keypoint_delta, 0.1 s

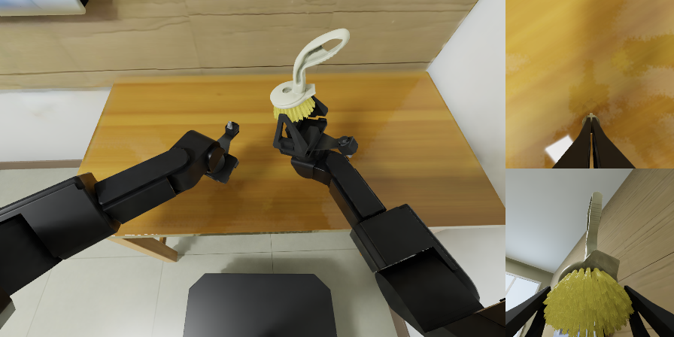R 74 297 301, -36 -92 14, 52 -7 85, 73. L -81 530 290, 14 96 23, 87 -1 -50, 1. Base. Camera 578, 0 87 49, 100 0 0

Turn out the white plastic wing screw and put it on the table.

R500500500521497535479503465 L503509501496500504504500499 B500500500
